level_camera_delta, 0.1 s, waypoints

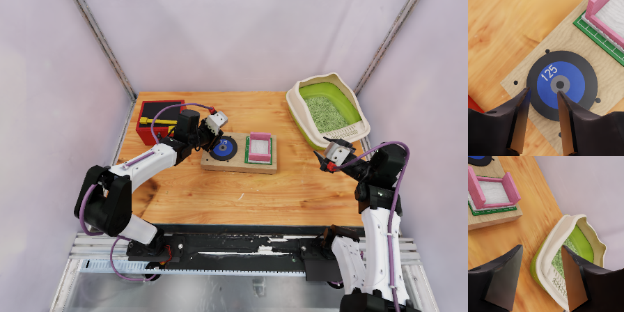R 268 595 381, -65 18 74, 46 -68 57, 46. L -84 715 501, 57 53 63, 65 18 -74, 34. Camera 854, -1 86 50, 100 2 0

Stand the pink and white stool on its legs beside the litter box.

R472500511530472488499 L549524460483520512500
